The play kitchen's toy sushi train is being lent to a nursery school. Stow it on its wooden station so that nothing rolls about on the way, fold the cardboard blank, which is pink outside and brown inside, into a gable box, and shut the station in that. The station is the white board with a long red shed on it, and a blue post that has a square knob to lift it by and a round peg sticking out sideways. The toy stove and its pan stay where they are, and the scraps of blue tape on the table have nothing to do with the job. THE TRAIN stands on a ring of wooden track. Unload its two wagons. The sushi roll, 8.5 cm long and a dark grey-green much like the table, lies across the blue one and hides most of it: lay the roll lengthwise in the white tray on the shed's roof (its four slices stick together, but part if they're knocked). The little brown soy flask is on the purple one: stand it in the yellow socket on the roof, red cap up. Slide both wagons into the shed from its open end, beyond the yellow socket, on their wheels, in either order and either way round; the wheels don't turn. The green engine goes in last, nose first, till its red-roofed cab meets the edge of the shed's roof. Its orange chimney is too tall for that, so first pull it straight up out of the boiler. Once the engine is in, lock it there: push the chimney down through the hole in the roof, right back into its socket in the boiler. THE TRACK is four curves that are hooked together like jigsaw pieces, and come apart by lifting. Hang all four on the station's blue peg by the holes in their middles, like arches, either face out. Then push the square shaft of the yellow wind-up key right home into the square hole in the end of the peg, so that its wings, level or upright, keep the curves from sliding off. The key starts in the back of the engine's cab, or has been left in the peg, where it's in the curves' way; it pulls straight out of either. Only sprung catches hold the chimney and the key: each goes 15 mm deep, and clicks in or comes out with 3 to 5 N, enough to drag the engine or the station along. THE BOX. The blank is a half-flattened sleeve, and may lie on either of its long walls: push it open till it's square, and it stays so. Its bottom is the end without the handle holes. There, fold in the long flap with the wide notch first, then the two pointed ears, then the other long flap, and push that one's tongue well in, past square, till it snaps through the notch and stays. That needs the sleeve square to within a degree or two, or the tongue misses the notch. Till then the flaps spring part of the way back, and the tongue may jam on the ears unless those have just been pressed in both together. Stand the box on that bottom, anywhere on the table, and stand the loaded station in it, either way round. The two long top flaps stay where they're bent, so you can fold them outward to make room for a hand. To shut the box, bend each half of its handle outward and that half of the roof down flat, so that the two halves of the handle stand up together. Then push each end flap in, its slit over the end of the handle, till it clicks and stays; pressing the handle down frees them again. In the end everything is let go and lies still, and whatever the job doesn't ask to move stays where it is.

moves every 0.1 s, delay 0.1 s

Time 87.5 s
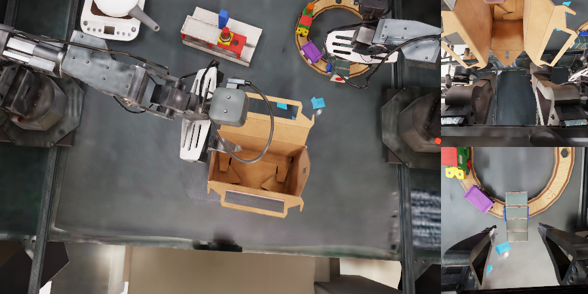C579 R577710350505597525598500481058 L513664293569571487520499598049

R499526509
R501524507
R503517504500499499500
R503510501
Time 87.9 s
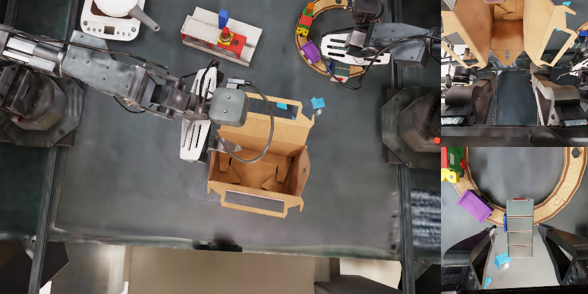C579 R576718353505597525598499482058 L513664293569571487520499598049

R503505500
R501501500500500499500
R500498501
R498496501501500501500
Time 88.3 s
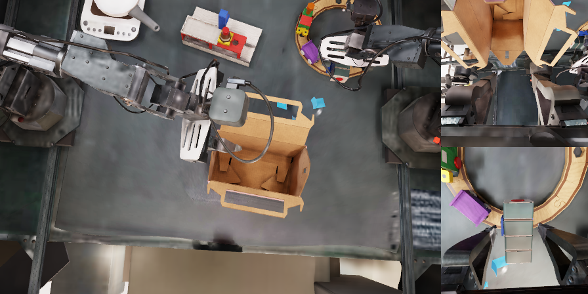C579 R577720353506597524598498483058 L513664293569571487520499598049

R497496501501500502471
R497496502501500502471
R497496501501500502483
R497496501501500501493
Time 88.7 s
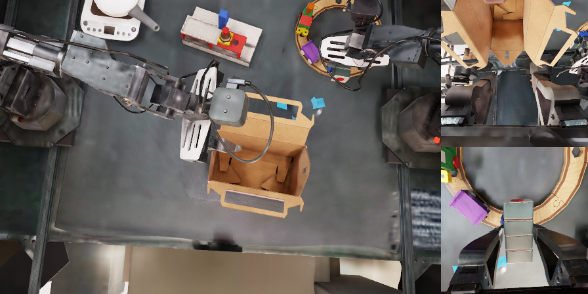C579 R578720353506597524598498483036 L513664293569571487520499598049

R497496501501500501493
R497496501501500501494
R497488501501500501504
R496480501500499501490
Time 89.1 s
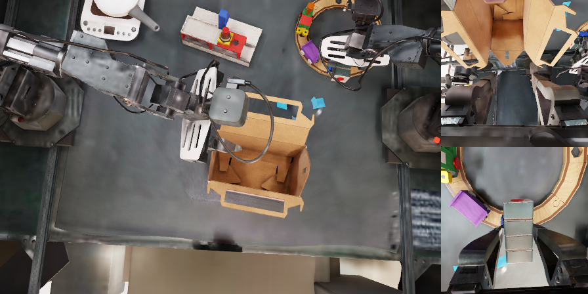C579 R578719353506597525598498482036 L513664293569571487520499598049

R496465500
R495455500500499501504
R489448499499495500500
R483446498499490500500
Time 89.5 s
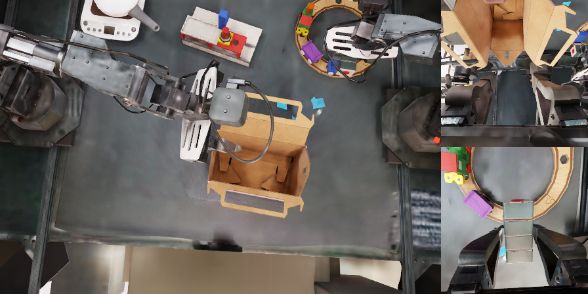C579 R577707353506597524599498483036 L513664293569571487520499598049

R474451498498485500500
R466457498498482499500
R460469500498483500500
R457480500499484501500
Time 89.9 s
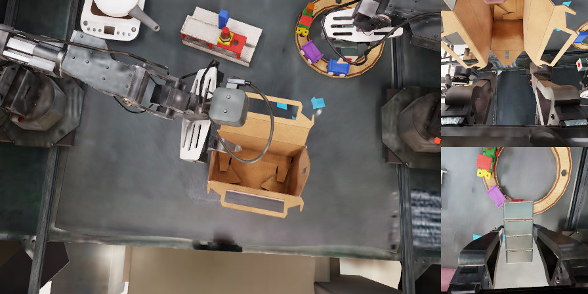C579 R569691353503597523600497500036 L513664293569571487520499598049

R460486501499486502500
R459491500499486501500
R456495500499485501500
R460497499499487501500
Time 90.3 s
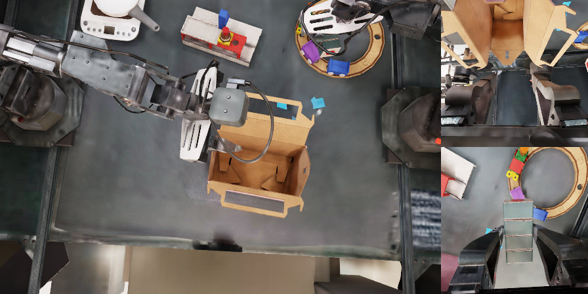C579 R556687354499598522599497517036 L513664293569571487520499598049

R459498499499487501500
R456498500499485501500
R461498499500487501500
R461498498500486501500
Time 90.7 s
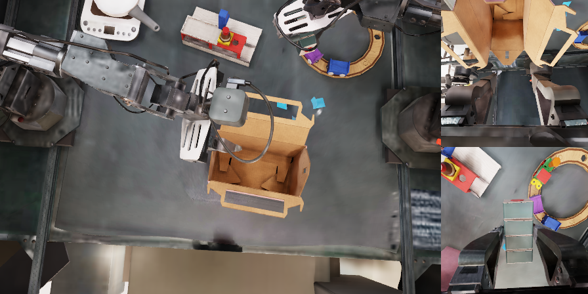C579 R543688355496598520595497532036 L513664293569571487520499598049

R458497498499485502500
R462497498499487502500
R461496498499486502500
R457497499500485501500
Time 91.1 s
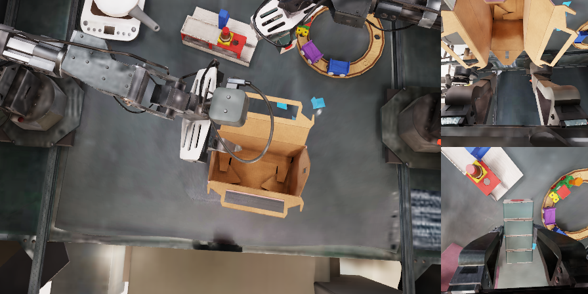C579 R531688356493598519588498547036 L513664293569571487520499598049

R462496498500487502500
R461496496499486502500
R458495497499484502500
R462495497500487502500
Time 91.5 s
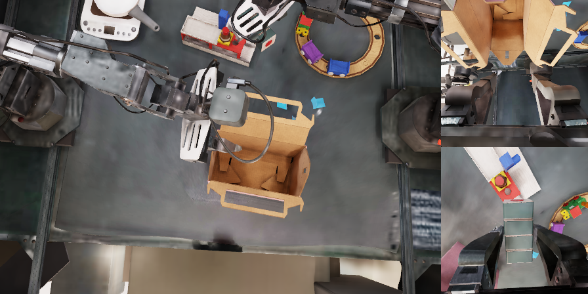C579 R518689357490598516579498561036 L513664293569571487520499598049

R462495496500487503500
R458494496500484503500
R462494496500486503500
R462496497500486503500
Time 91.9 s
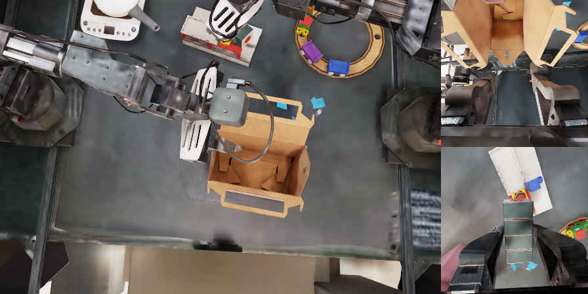C579 R506690358488598514568498573036 L513664293569571487520499598049

R458497497500485504500
R461497496500486505500
R462503496501486505500
R462509497501484506500
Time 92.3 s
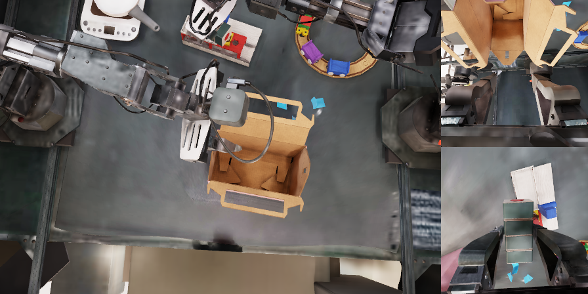C579 R494692360484598512555499583036 L513664293569571487520499598049

R466510497501485506500
R471513501501487506500
R474515506502488506500
R488514514502492505500
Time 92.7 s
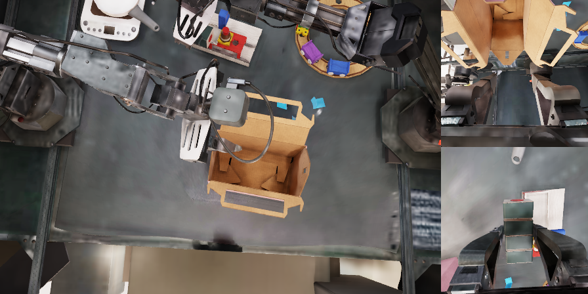C579 R484700361479597510540499592036 L513664293569571487520499598049

R499508517501497505500
R504501516500500504500
R506495515500501503500
R504491510500500503500
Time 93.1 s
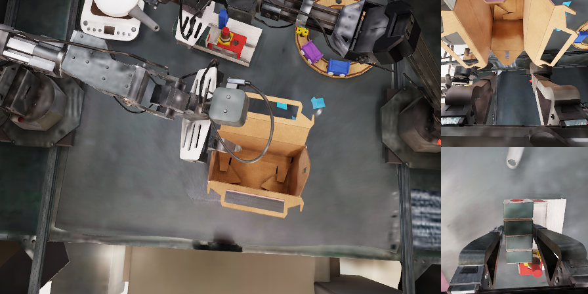C579 R484709366478597510536499593036 L513664293569571487520499598049

R503491508500500504500
R503488507501500504500
R500484505501499504500
R501484505501500503500
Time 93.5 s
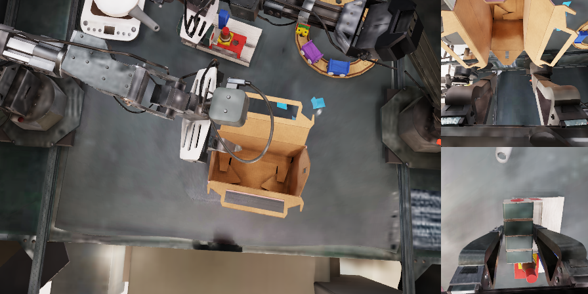C579 R486712368478597509536499593036 L513664293569571487520499598049

R503487505
R505488508
R506490508
R506491508500500501500
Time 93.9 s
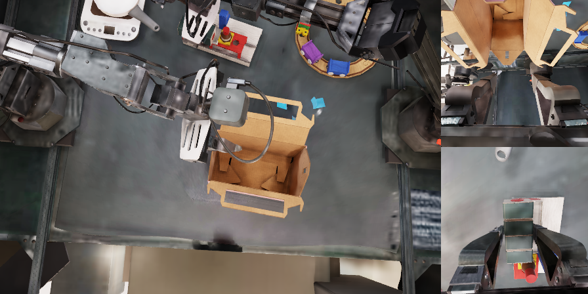C579 R487712368477597510536499593036 L513664293569571487520499598049

R504490508
R504490508
R503491507
R502490508
